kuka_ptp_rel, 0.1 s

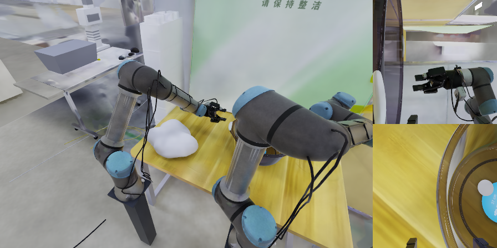R joints 55 -86 104 -99 -81 15, 476 -426 201, -3 22 -97, 78 62 11, 60. L joints 71 -56 99 -82 -193 -128, 554 -23 224, -16 -98 14, 2 14 99, 60. Camera -330 -189 886, 69 33 -64, 43 -90 -1

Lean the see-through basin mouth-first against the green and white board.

R: PTP_REL {A1 -0.13, A2 1.49, A3 -1.96, A4 2.20, A5 -0.04, A6 1.09}
R: GRIP(60.2)
L: PTP_REL {A1 -0.02, A2 0.06, A3 0.05, A4 -0.05, A5 -0.01, A6 0.06}
L: GRIP(60.3)
